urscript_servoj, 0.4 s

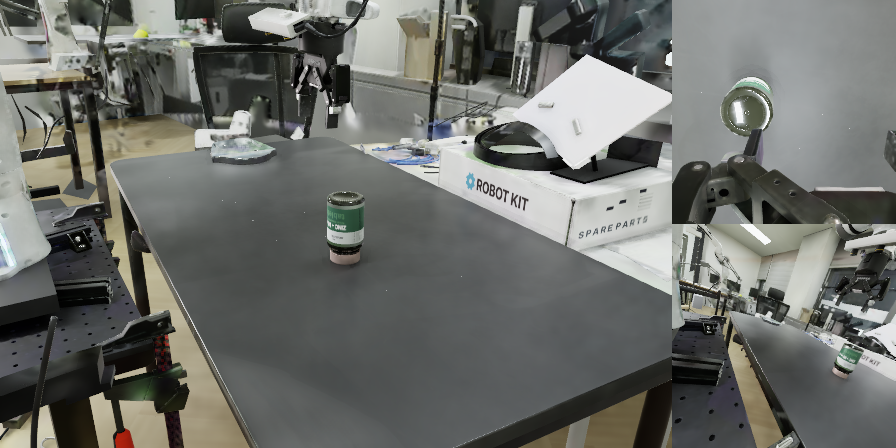R joints -6 2 -8 -130 3 129 -17, 497 -115 231, -6 4 -100, -2 100 4, 88. Camera 31 -950 435, 48 79 -38, 86 -52 0
servoj([-0.1066, 0.0404, -0.1316, -2.2612, 0.0530, 2.2546, -0.2938])
rq_move(0)

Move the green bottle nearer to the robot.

servoj([-0.1480, 0.1600, -0.1572, -2.2164, 0.0592, 2.3776, -0.3878])
